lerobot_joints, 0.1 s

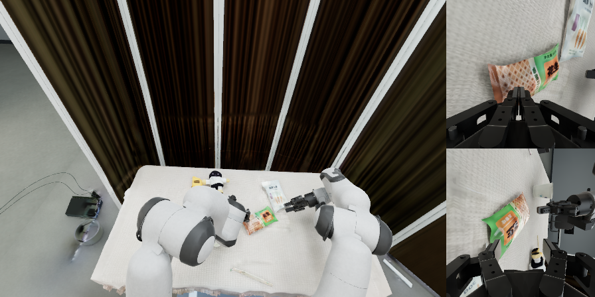R joints -18 50 -7 -87 53 81 76, 562 -282 96, -21 90 -38, -8 37 93, 56. L joints -11 22 -20 -130 -94 163 -5, 484 -58 78, 21 -58 -79, 29 -74 61, 1. Camera -45 60 1150, 70 3 -72, 6 -100 3
{"right_j1.pos": -18.0, "right_j2.pos": 50.1, "right_j3.pos": -7.4, "right_j4.pos": -87.1, "right_j5.pos": 52.5, "right_j6.pos": 81.5, "right_j7.pos": 76.1, "right_grip.pos": 66, "left_j1.pos": -11.1, "left_j2.pos": 22.4, "left_j3.pos": -20.1, "left_j4.pos": -130.4, "left_j5.pos": -93.6, "left_j6.pos": 163.2, "left_j7.pos": -4.7, "left_grip.pos": 2}

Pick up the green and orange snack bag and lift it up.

{"right_j1.pos": -18.1, "right_j2.pos": 51.0, "right_j3.pos": -7.1, "right_j4.pos": -86.5, "right_j5.pos": 53.0, "right_j6.pos": 81.7, "right_j7.pos": 76.6, "right_grip.pos": 66, "left_j1.pos": -11.6, "left_j2.pos": 23.6, "left_j3.pos": -20.2, "left_j4.pos": -129.5, "left_j5.pos": -95.2, "left_j6.pos": 164.1, "left_j7.pos": -3.2, "left_grip.pos": 0}
